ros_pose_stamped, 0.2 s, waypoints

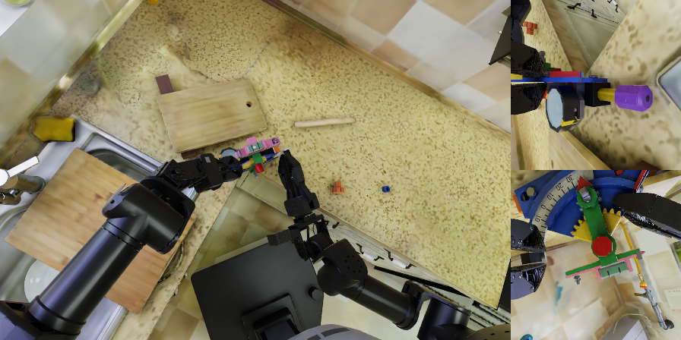R 461 -155 112, 100 -4 4, -5 -36 93, 13. L 483 -28 83, 3 -70 -71, 100 3 1, 6. Camera 363 79 799, 13 -20 -97, -36 -92 14
right_pose: {position: {x: 0.4608, y: -0.1552, z: 0.1117}, orientation: {x: 0.582, y: 0.378, z: 0.586, w: 0.419}}
right_gripper: {position: 0.0135}
left_pose: {position: {x: 0.4833, y: -0.0280, z: 0.0833}, orientation: {x: 0.646, y: 0.662, z: -0.261, w: 0.275}}
left_gripper: {position: 0.0061}

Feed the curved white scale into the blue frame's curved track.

right_pose: {position: {x: 0.4600, y: -0.1482, z: 0.1080}, orientation: {x: 0.586, y: 0.379, z: 0.588, w: 0.409}}
right_gripper: {position: 0.0000}
left_pose: {position: {x: 0.4807, y: -0.0295, z: 0.0824}, orientation: {x: 0.647, y: 0.662, z: -0.264, w: 0.271}}
left_gripper: {position: 0.0000}
